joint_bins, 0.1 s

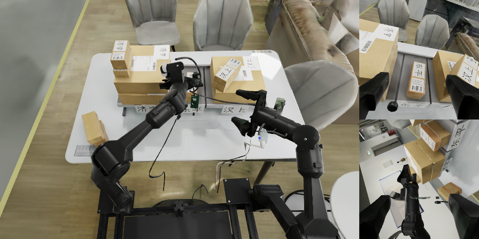R joints -2 49 -64 53 58 60, 227 -146 401, 68 65 -33, -48 6 -87, 83. L joints -47 94 -96 46 48 -68, 402 31 355, 88 -14 -46, -4 -98 22, 83. Camera -136 49 954, 50 0 -87, -1 -100 -1

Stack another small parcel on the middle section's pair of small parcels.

128 128 128 128 128 128 255 134 125 132 120 129 136 255
